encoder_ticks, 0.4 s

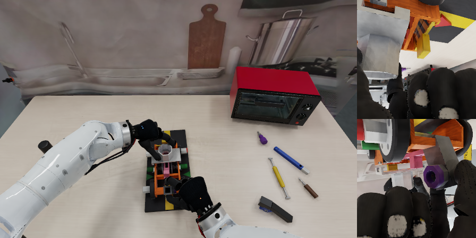R joints -64 -50 -2 -93 -33 27 -55, 344 32 100, 11 88 -46, -92 -8 -38, 22, tips -4 -137 192, 3 -171 187, -4 -127 90, 6 -125 86, 10 -127 69. L joints 56 -60 -45 -72 57 -39 -3, 482 50 116, -31 -38 -87, 76 -65 1, 44, tips -36 129 192, -29 182 186, -11 134 94, -1 132 79, 10 126 67. Camera 93 -15 699, 68 1 -73, 0 -100 -2
1324,1477,2031,985,1675,2358,1422,22,-4,-137,192,3,-171,187,-4,-127,90,6,-125,86,10,-127,69,2680,1370,1533,1228,2693,1602,2015,44,-36,129,192,-29,182,186,-11,134,94,-1,132,79,10,126,67

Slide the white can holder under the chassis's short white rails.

1324,1477,2031,985,1675,2358,1422,0,-4,-137,192,2,-172,187,-4,-127,90,6,-125,86,10,-127,69,2680,1360,1542,1256,2714,1598,2041,0,-36,129,192,-29,182,186,-11,134,94,-1,132,79,10,126,67
